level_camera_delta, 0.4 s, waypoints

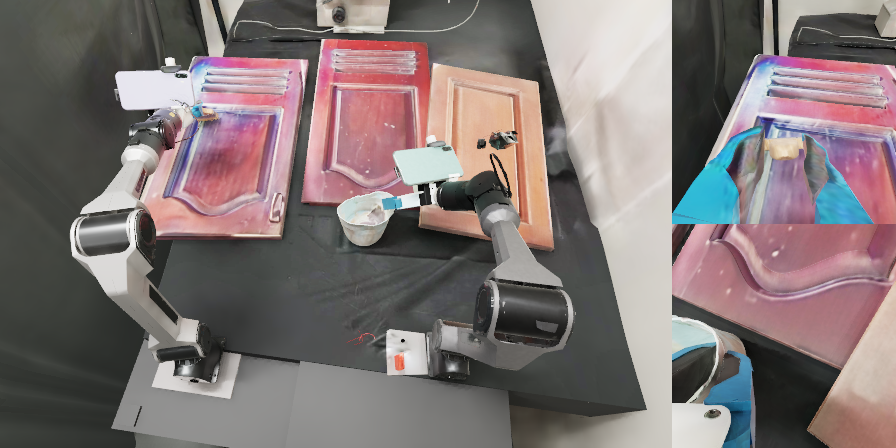R 125 791 489, -42 78 46, 90 28 35, 7. L -383 721 762, -6 50 86, 100 -1 8, 24. Camera 883, -1 88 48, 100 1 0

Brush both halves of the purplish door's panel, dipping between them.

R500500500500500500498 L507506519500502500476
